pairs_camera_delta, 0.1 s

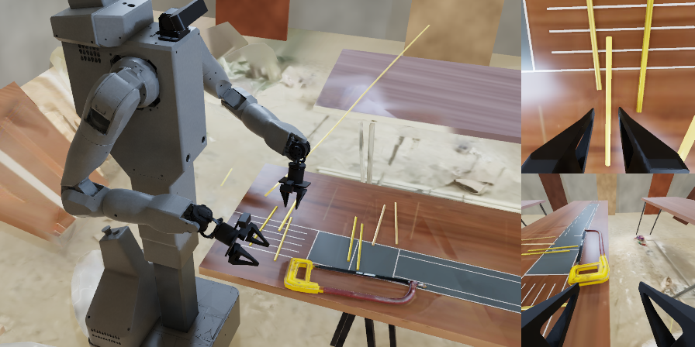R -1 240 1730, 87 48 -5, -35 54 -77, 89. L 111 114 2077, -12 95 29, -93 -21 31, 38. Camera 1298, 0 -83 -56

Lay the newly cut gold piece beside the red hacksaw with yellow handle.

R: position x=+1 y=-1 z=-1 | L: position x=+0 y=+11 z=+9 rotation rx=+0.1 ry=+0.1 rz=+0.3 grip=+1
